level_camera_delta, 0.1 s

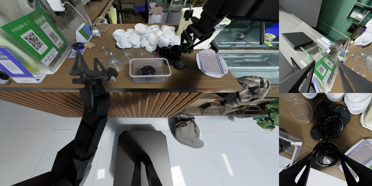R 240 229 399, -10 98 19, 89 0 46, 73. L -188 181 252, -23 -46 85, 38 77 52, 60. Base. Camera 338, -1 87 50, 100 1 0

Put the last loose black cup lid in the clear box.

R486502491499501499499 L500500500500500500501 B500500501
